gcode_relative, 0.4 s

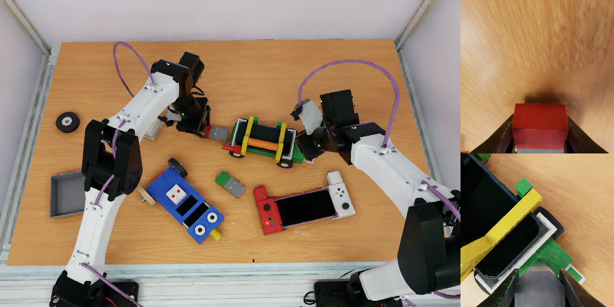R 377 -200 89, 42 26 -87, 52 -85 0, 30. L 439 63 22, -11 -33 -94, 97 -24 -3, 34. Camera 0 -3 863, 40 -1 -92, -1 -100 1

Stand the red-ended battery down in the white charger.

T1 G91 G1 X0.2 Y0.8 Z-0.4 A0.0 B0.0 C0.0 S15.5
T2 G91 G1 X0.2 Y-0.6 Z0.2 A-0.1 B-0.1 C-0.1 S30.3
